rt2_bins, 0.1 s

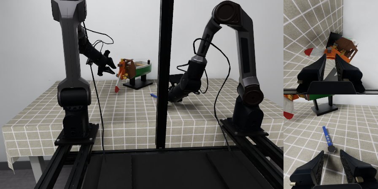R 232 -60 21, 74 21 -64, 27 -96 0, 44. L 401 203 134, 48 -58 -66, 66 -26 71, 25. Camera -560 126 375, 92 -8 -37, -8 -100 0

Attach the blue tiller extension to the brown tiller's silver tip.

0 130 128 127 128 128 128 143 128 128 128 128 128 128 190
